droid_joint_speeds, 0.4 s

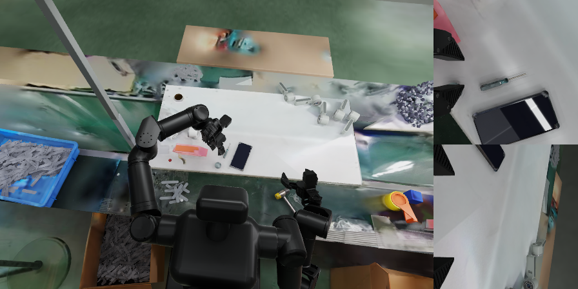R joints 27 -11 -35 -156 -4 68 42, 382 -353 123, 81 18 -56, 25 -97 5, 108. L joints 80 159 78 -71 149 71 50, 472 40 93, 4 -3 -100, -58 -81 0, 36. Camera -113 2 1251, 47 3 -88, 9 -100 1

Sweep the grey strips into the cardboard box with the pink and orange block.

[0.00, 0.00, 0.00, 0.00, 0.00, 0.00, 0.00, 0.00, 0.02, -0.41, 0.33, -0.77, -2.72, 0.46, -2.46, 0.24]
